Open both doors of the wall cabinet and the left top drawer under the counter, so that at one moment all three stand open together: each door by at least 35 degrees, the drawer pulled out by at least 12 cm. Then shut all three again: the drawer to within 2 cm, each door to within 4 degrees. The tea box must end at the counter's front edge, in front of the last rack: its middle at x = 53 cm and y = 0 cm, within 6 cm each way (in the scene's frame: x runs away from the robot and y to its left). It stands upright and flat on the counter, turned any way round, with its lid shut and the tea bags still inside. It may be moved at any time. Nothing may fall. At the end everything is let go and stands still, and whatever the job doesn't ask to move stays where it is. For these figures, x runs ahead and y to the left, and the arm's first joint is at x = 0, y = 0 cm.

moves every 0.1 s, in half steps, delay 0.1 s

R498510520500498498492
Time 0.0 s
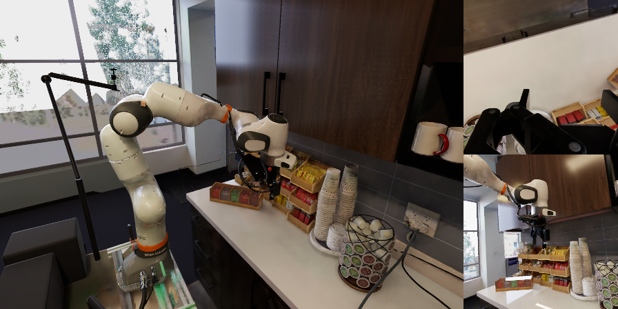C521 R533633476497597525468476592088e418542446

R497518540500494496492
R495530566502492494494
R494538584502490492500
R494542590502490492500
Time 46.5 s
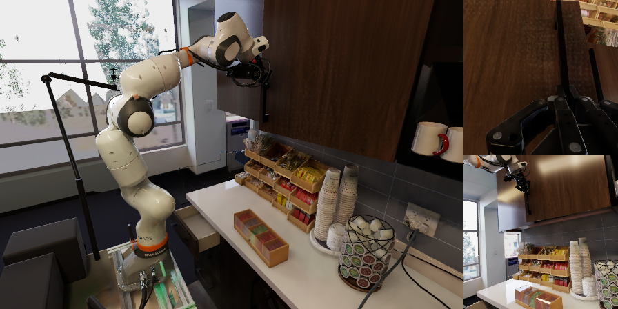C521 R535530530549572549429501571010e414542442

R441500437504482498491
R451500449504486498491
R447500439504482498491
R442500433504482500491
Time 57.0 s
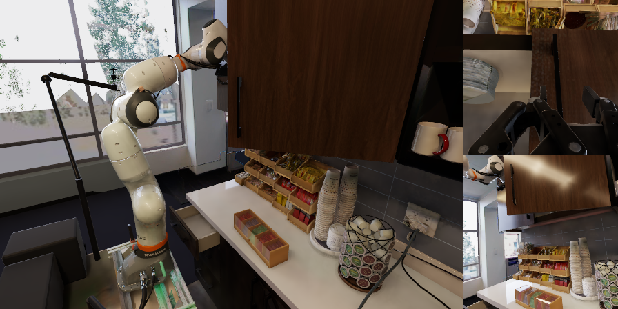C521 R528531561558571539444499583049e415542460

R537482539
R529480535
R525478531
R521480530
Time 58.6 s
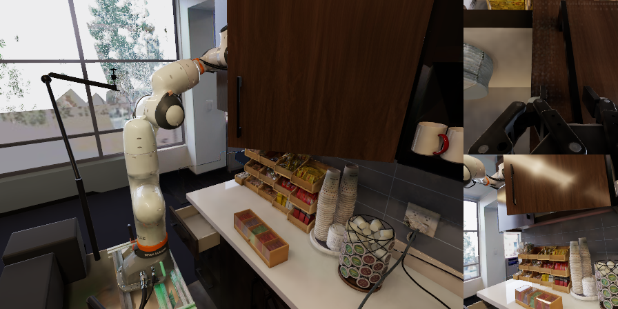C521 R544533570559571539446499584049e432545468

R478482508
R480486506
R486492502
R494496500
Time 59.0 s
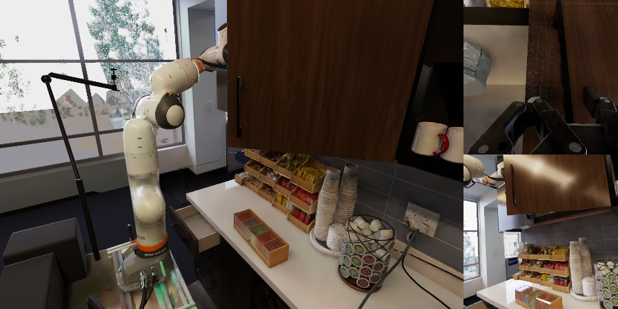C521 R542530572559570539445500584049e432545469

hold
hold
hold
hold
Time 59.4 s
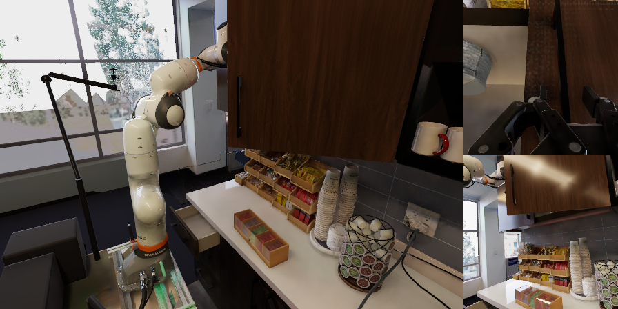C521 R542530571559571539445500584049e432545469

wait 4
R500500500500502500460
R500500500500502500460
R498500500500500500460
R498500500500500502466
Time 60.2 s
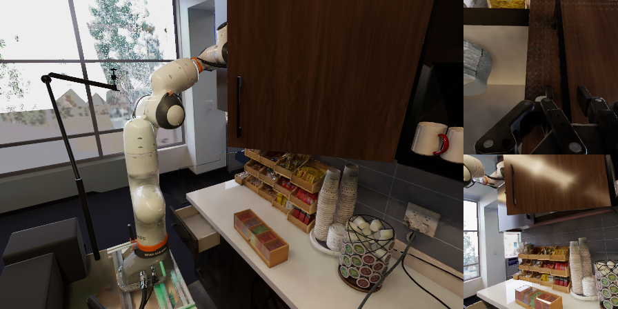C521 R542530571560571538446500584030e432545469

R498500500500500502476
R498500500500500500486
R486500496500502500491
R474500489500506500491
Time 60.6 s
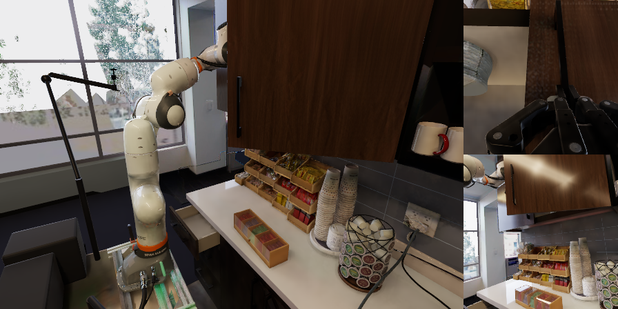C521 R542530571559571538446500584010e432545469

R456500479500510500491
R437500469500514500491
R417500460500518500491
R401500454502520498491
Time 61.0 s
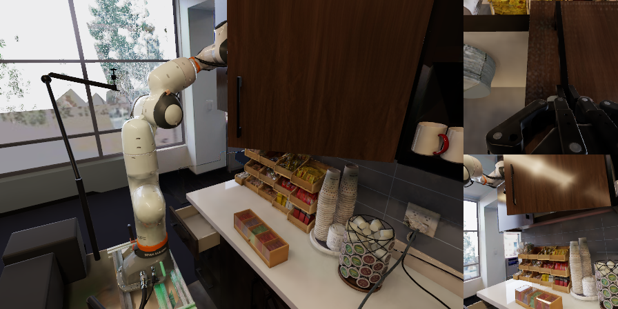C521 R539530569560571536449500586010e429544468

R389500450502522498491
R383500451502524496491
R407500462502518496491
R409500466502516496491
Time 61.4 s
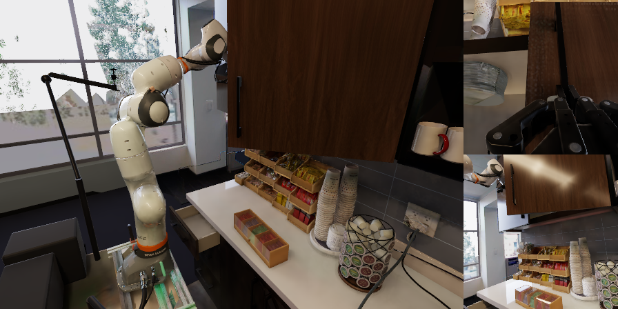C521 R526530563563572529459500591010e418542463

R409498470502516494491
R431498478502512494491
R421500478502514494491
R413498476502516494491
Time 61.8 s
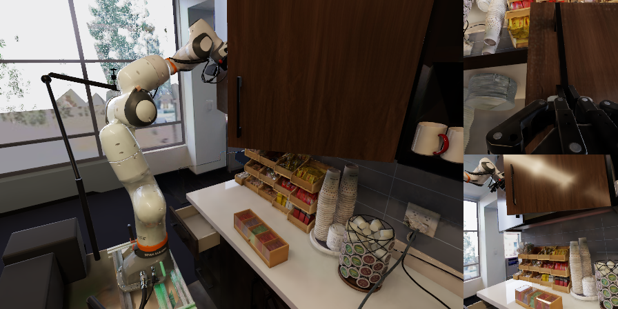C521 R515530559565572524466500594010e410542459

R432500482502512494491
R422500482502514494491
R416498482502516494491
R434498485500512494491
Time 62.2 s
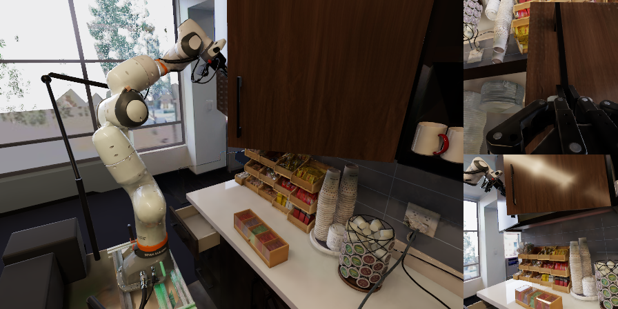C521 R504530556567572518474500597010e402543457

R424498486500514494491
R418498486500516494491
R436498489500512494491
R428498492500514494491
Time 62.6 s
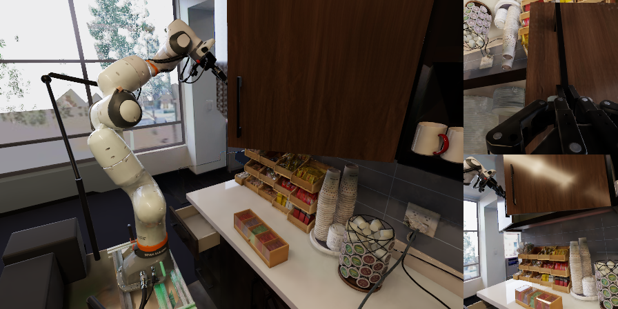C521 R494530554568573513481500598010e398544455

R422498492500516494491
R442500495500512494491
R432500496500514494491
R426500496500516494491
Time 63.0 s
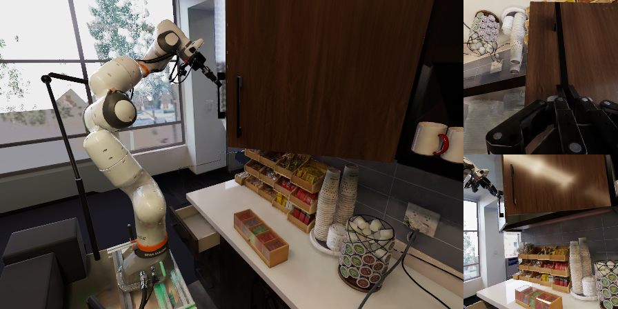C521 R482530552569572508489500599010e393545455

R446500497500514496491
R436500499500516496491
R430500500498518496491
R448500499498514496491
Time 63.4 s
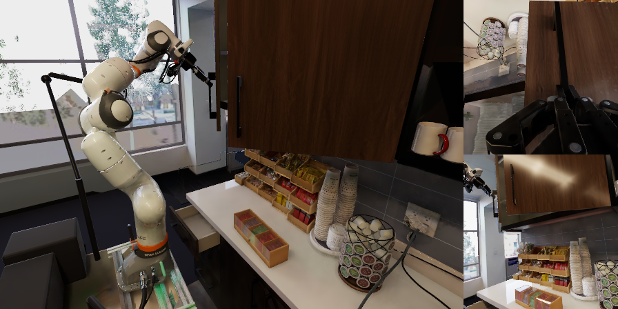C521 R473530552570572504495499600010e390546455

R446500501498516496491
R450500501498514498491
R454500503498514498491
R458500503498514498491
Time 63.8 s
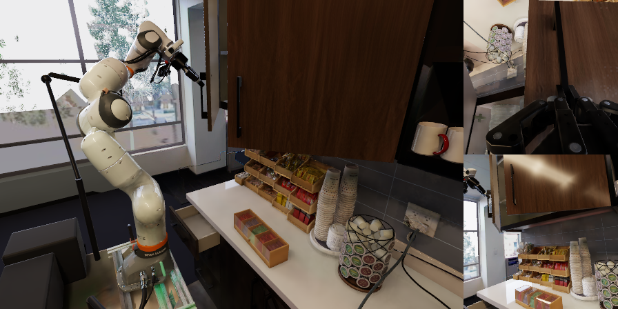C521 R462530553570571499502499600010e388547457

R466500501498512498491
R474500501498510498491
R480500500498510498491
R488500498496508498491
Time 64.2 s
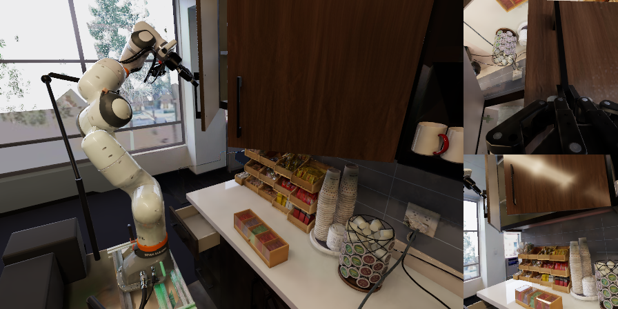C521 R456530553570571497506499600010e387547459

R490500498496508498491
R492500498496508498491
R490500498496508498491
R490500498496508498491
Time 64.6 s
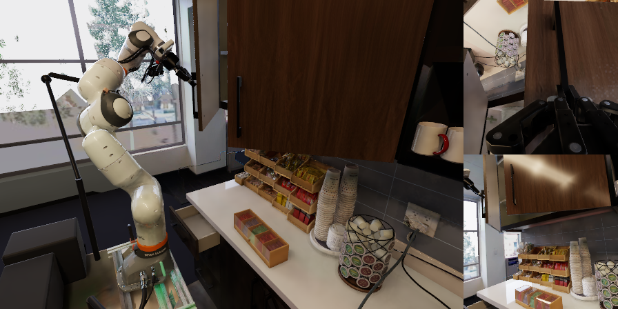C521 R454530554570571495508499600010e387547461

R496500498496506498491
R500500496496504498491e488506516
R506500496e488506512
R506500496
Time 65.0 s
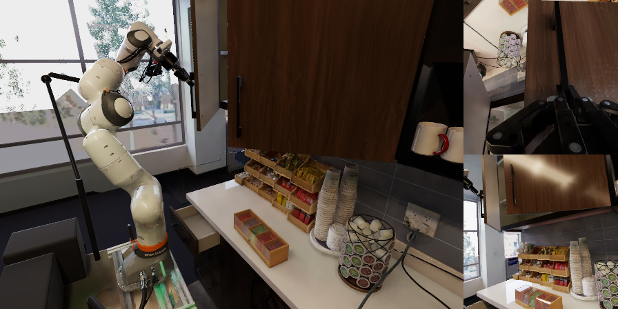C521 R452530554570571494510499600010e387548462

R506500496
R506500496
R506500496
R504500496
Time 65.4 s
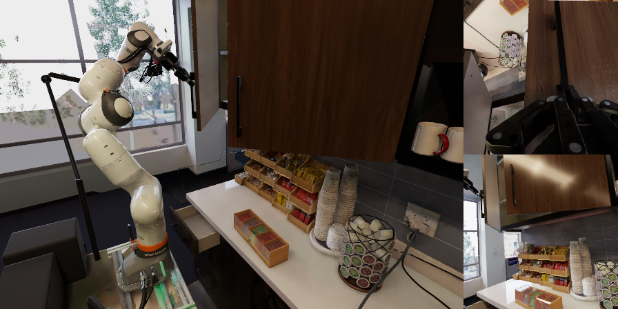C521 R453530554570571493511499599010e387548463

hold
hold
hold
hold
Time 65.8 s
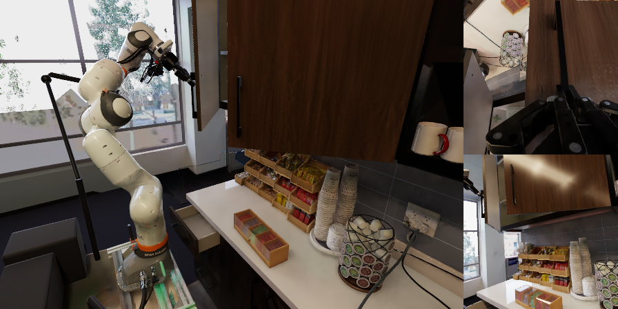C521 R453530554570571492512500599010e386548464

hold
hold
R510500496500498498539
R520498496500496498539
R536498495500494498537
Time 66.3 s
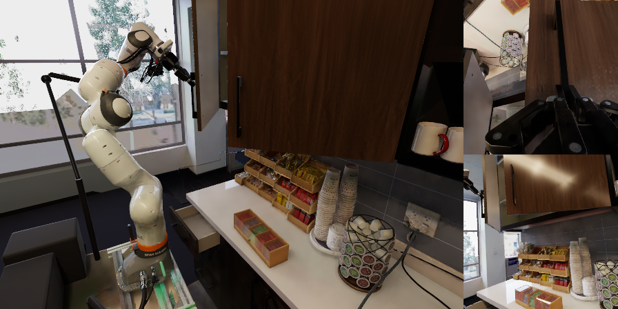C521 R454529553570571492511500599021e386548463

R548502499500492500527
R570508504500486502518
R586510506500482502508
R582514506500482502500
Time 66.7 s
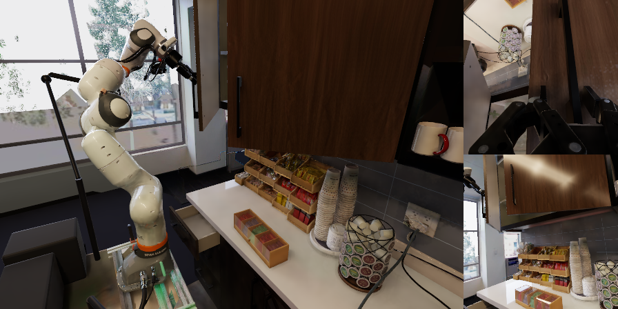C521 R460527551571570494509500600049e386548462

R586516510502480502500
R586520516502478504500
R582522520502476504500
R587526526502474506500
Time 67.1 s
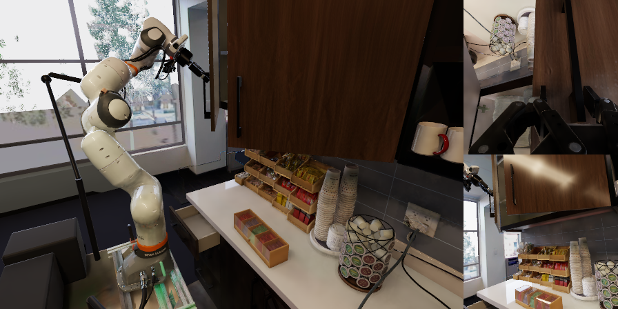C521 R473525549573569499501501600049e388547460

R591530530500474506500
R589532534500474506500
R591534540502474506500
R593536544502472508500
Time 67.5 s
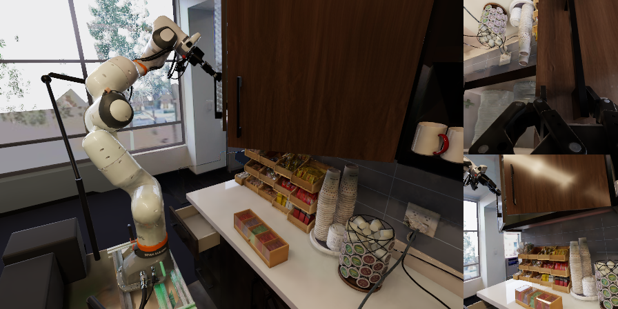C521 R488524549573568506491501600049e392545458

R587536546502472508500
R587536550502472508500
R587536556502472508500
R581538558502474508500
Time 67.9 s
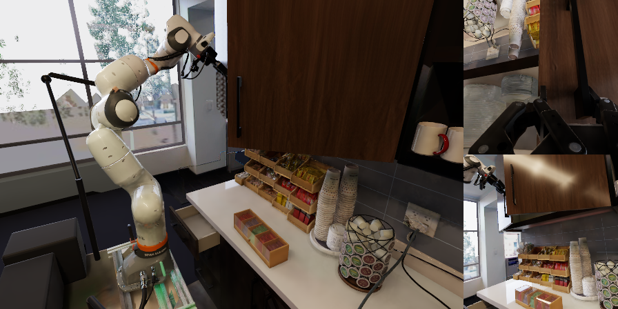C521 R501524550572569513482501598049e397544458

R583536564500472508500
R586534570500472508500
R576534568502474508500
R578534572502474508500
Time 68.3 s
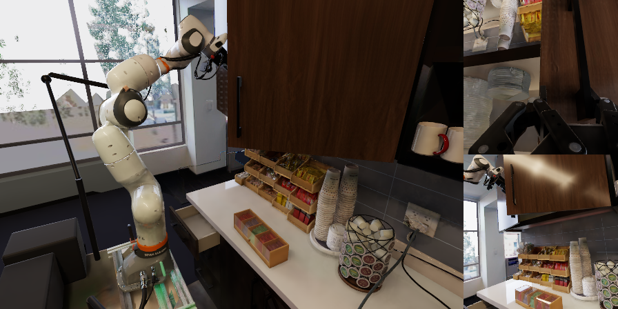C521 R515524554570569520471502596049e405543460

R582534576502472508500
R568534572502476508500
R570534576502474508500
R572534580502474508500
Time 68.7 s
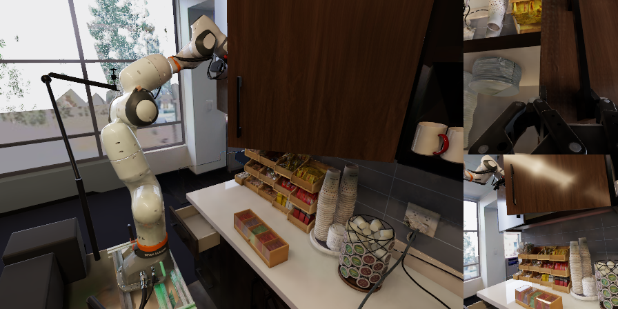C521 R526524558568568526462502593049e414542462

R576532582500474510500
R578532586500474510500
R572532586502476508500
R564534583502478508500
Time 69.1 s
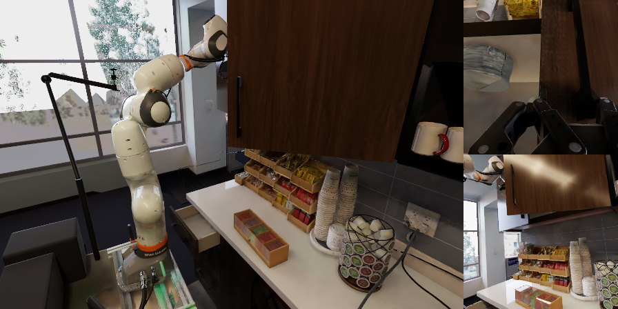C521 R535524562565569531455502589049e423543465

R552534579502482508500
R544534575502484508500
R521532562500488508500
R501532548500490508500
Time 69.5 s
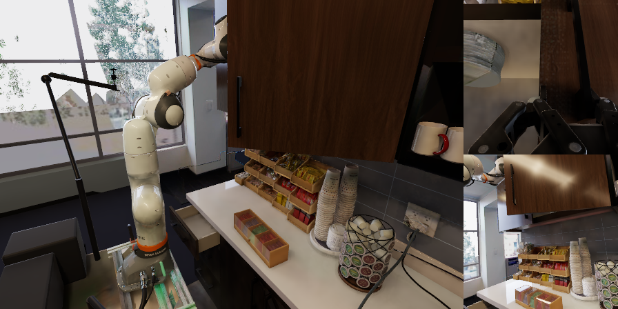C521 R544524567563569537449501586049e432544468

R465532525500492508500
R434532505498494508500
R432534504498494508500
R418542494496496506500
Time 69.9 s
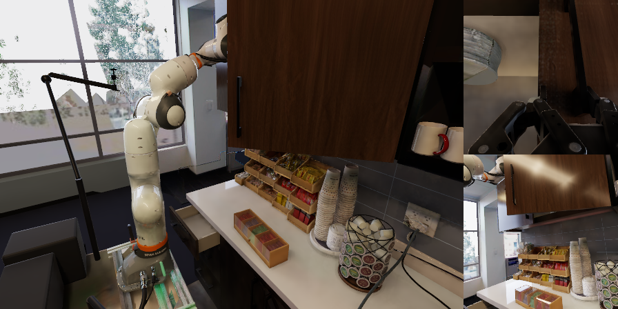C521 R542522566562568539447500585049e431544468

R412548486496496508500
R405552476496496508500
R424554482498496508500
R423552478498496506500
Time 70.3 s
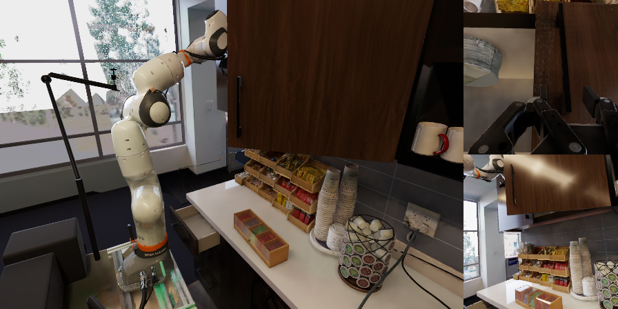C521 R531520561561569539446501584049e420542464

R421550476498494506500
R417548474498492506500
R432546482500494506500
R428544480500492508500
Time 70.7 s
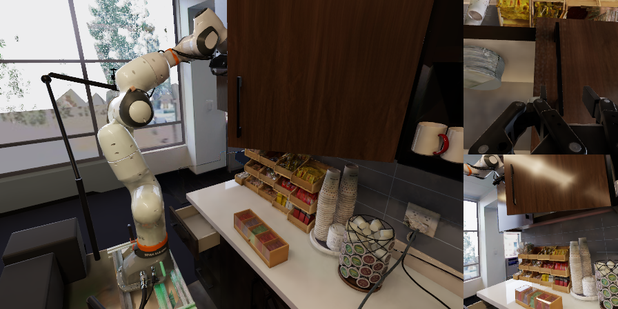C521 R519520554561569539444502583049e407542458

R424544480500492508500
R415544476500490510500
R430546482500492510500
R428544480500492510500
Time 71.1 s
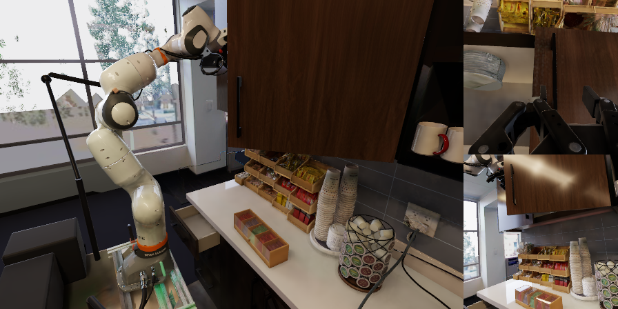C521 R509518548561568541442502582049e398544453

R434546483498492510500
R438546485498490510500e469512451
R446544489500490510500e475510455
R454544495500492512500
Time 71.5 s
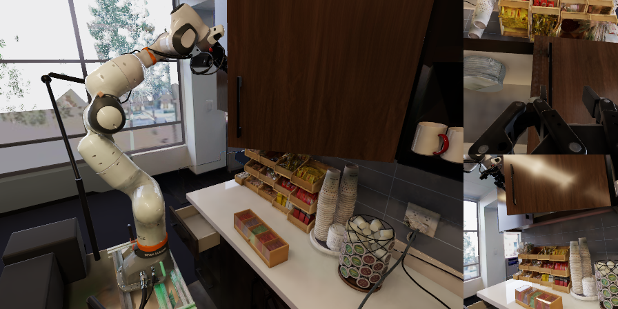C521 R500518542560568542441503580049e390546449

R472546503500494512500
R478546508500494512500
R482546512500492512500
R482544512500492512500
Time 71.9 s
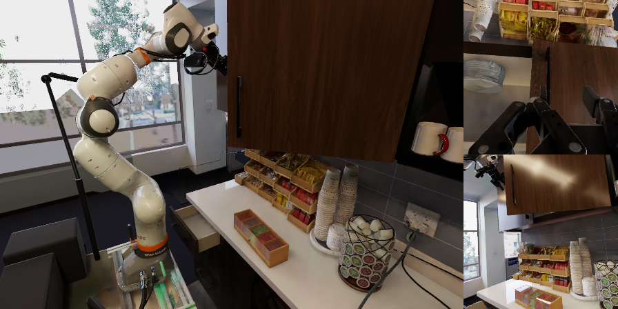C521 R496517540560568543440503580049e387547446

R480542510500492512500
R480542510500494512500
R480542510500494512500
R482542512500494510500
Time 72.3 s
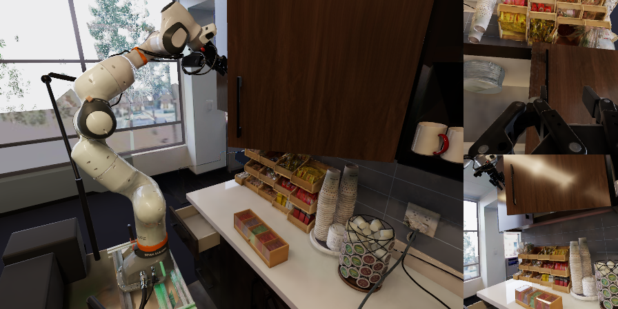C521 R493517538559568543439503579049e386548444

R488542516500494510500
R492542518500494512500
R496542520500494512500
R500542522500494512500
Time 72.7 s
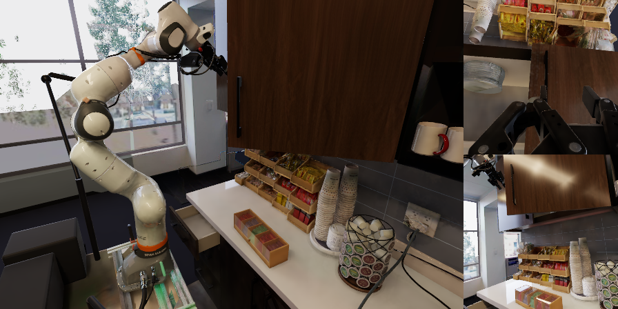C521 R491517537560568543439503579049e384549443

R501542524500494512500
R501542524500494512500
R500536522500496510500
R502522516500498508500
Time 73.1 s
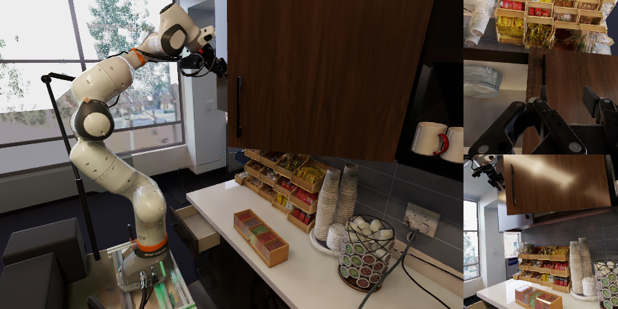C521 R491521539556570544437501578049e385549443

R502510510
R502500506
R500496502
R498492500
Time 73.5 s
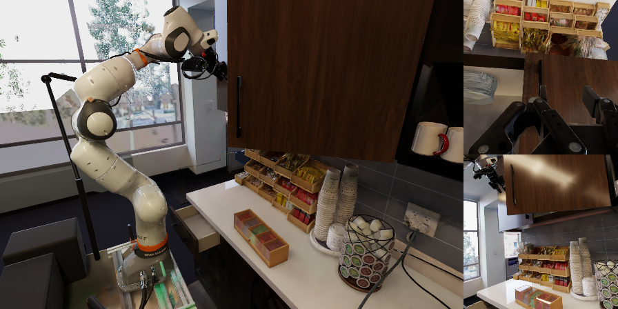C521 R492524540554571544437500577049e386548442

R498492500
R498492500
R500494500
R500496500
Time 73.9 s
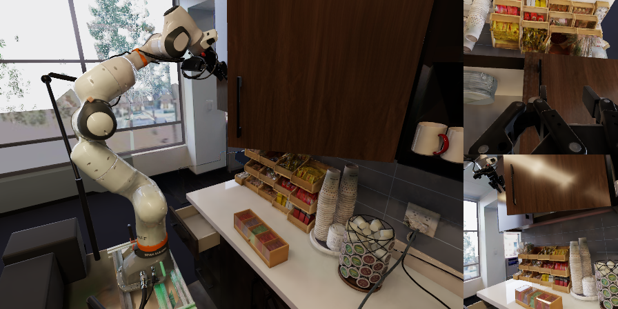C521 R491523540554571545437499578049e386548442

hold
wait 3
R492500478498496498500
R481500458500492498500
R468502431498488498500
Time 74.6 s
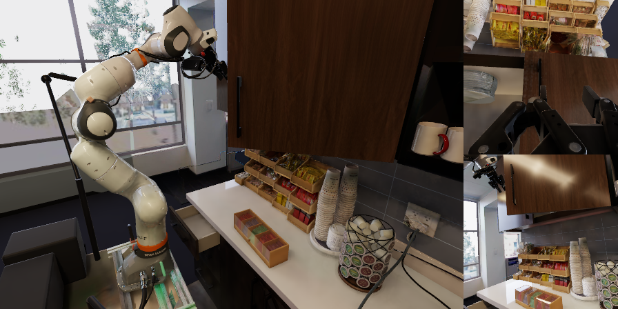C521 R491522539555571545437499578049e386549441

R456506411498484500500
R450510403500480500500
R458514427500482500500
R460518429500482500500
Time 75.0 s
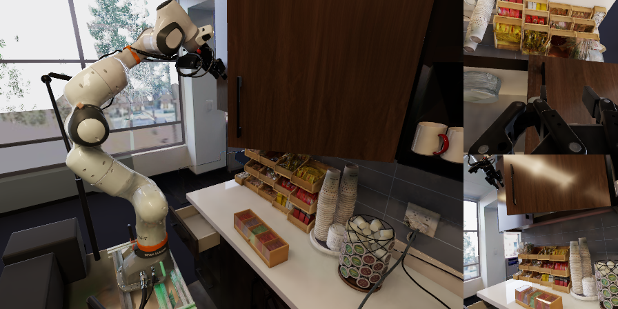C521 R487520529553571547434499575049e382551436

R458520427498482500500
R456520419498480500500
R464518433500482500500
R462518429500480500500
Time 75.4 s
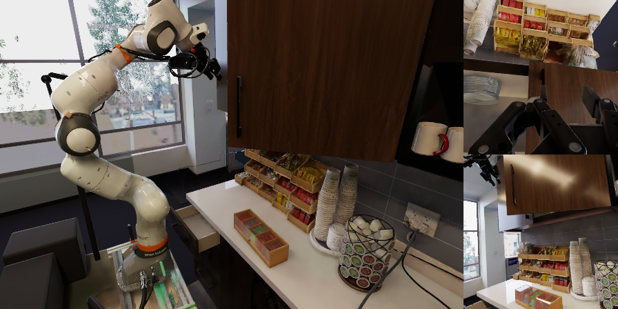C521 R481520518550571550430500571049e379555430

R460518425500480500500
R456520417500478500500
R464518433500480500500
R462516431502480498500
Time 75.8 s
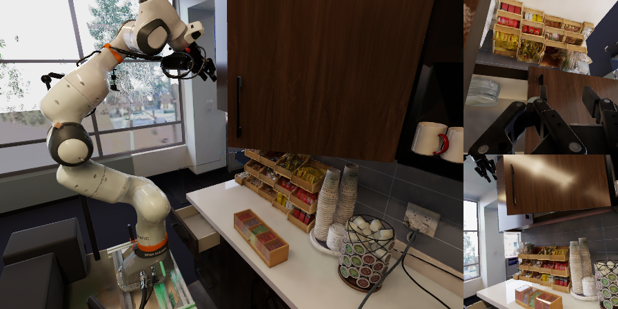C521 R475520505546571553425500566049e376559423

R460518429500478498500
R458518421500478500500
R467516435500480500500
R476516431502478500500
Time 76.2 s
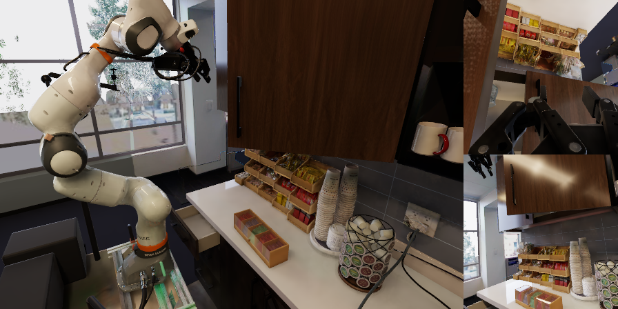C521 R470521494542571556420500561049e374563417

R486516424500476498500
R492516412500474500500
R496512430500478500500
R519510436500478498500
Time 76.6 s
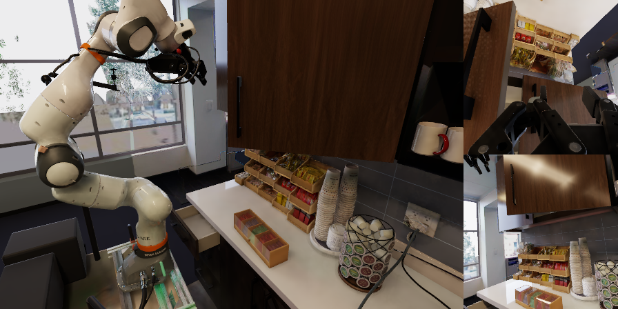C521 R468522485538571559416499555049e374566412

R541508439500476498500
R561510435498474498500
R555510449496480498500
R569508458496480498500
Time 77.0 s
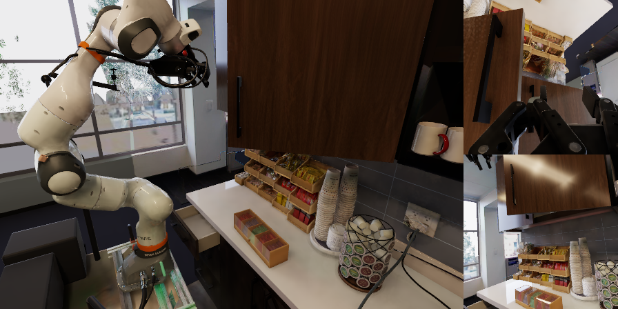C521 R471523475532570564412498547049e378567408

R579506468496482498500
R593508466494482498500
R581506474494484498500
R585508476494484498500
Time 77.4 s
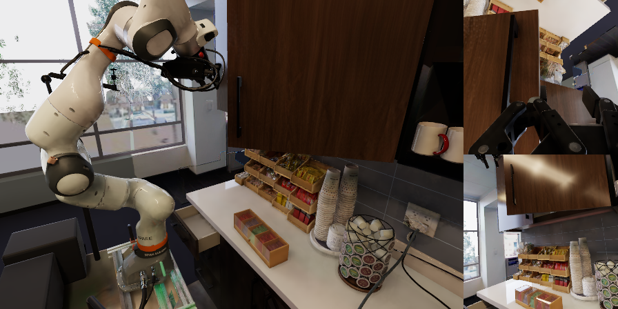C521 R481524470528569566409498540049e385565405

R590508478496482498500
R597508474496482496500
R594518498496484498500
R585526526494486498500
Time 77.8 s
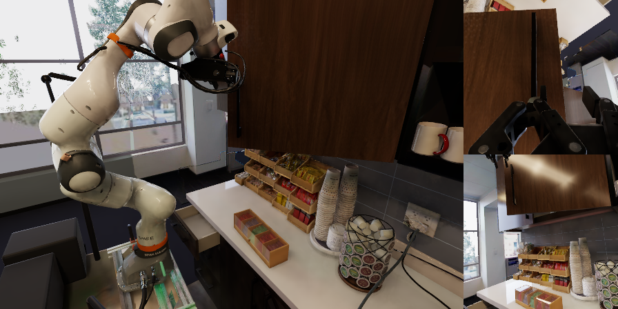C521 R492525467523569568406498534049e393561405

R565530551494490498500
R553530563496496496500
R543522557496500494500
R533516551498500494500
